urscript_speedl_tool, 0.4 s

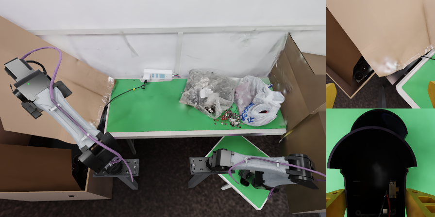R 525 1129 208, 21 89 42, 86 4 -51, 56. L -419 571 365, -40 85 35, 65 0 76, 93. Camera 899, 1 86 51, 100 -1 0

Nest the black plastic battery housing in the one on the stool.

speedl(in_tool([0.001, 0.000, 0.000, -0.01, -0.01, 0.00]), a=5) # right
rq_move(133) # right
speedl(in_tool([0.000, 0.000, 0.000, 0.00, 0.00, 0.00]), a=5) # left
rq_move(0) # left
